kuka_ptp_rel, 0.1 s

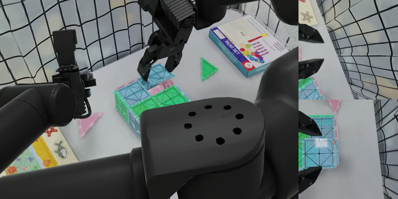R joints -71 -31 86 -90 -144 23 -69, 478 -44 115, 20 9 -98, -5 -99 -10, 74. L joints -79 61 -103 -111 90 15 27, 542 169 160, 69 -32 -64, -42 -91 0, 40. Camera -108 381 872, 53 -36 -77, -56 -83 0

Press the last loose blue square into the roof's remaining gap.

R: PTP_REL {A1 0.17, A2 0.13, A3 0.12, A4 0.07, A5 0.21, A6 -0.14, A7 0.11}
R: GRIP(63.5)
